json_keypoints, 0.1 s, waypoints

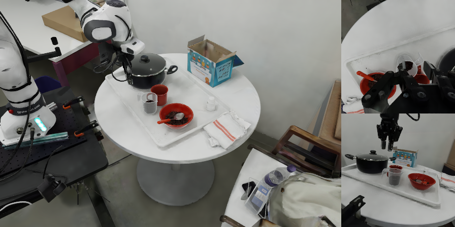R 417 -56 214, 4 4 -100, 27 96 5, 37. Camera 105 -928 855, 38 62 -69, 85 -52 0
{"arm": {"points": [413.0, -60.9, 333.8, 409.4, -83.3, 212.6, 425.1, -28.2, 215.5]}}

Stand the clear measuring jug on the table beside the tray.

{"arm": {"points": [445.7, -86.1, 294.0, 441.6, -107.2, 172.4, 458.5, -51.5, 176.2]}}
